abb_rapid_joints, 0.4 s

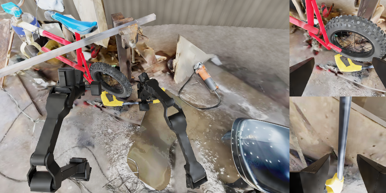R joints 28 148 126 -52 -15 109, 468 28 48, 10 35 -93, -97 -16 -17, 40. L joints 0 69 75 -43 0 -1, 356 276 359, 79 0 -61, 1 -100 1, 86. Camera -115 -19 1003, 54 1 -84, 6 -100 2
T_ROB_R: MoveAbsJ [28.3,148.4,125.5,-51.7,-15.0,109.3], vmax, fine, tool0;
T_ROB_R: g_MoveTo 40.0;
T_ROB_L: MoveAbsJ [0.2,69.4,75.0,-43.2,0.1,-0.7], vmax, fine, tool0;
T_ROB_L: g_MoveTo 86.0;

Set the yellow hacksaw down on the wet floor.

T_ROB_R: MoveAbsJ [28.7,153.0,127.3,-48.3,-15.6,109.6], vmax, fine, tool0;
T_ROB_R: g_MoveTo 38.6;
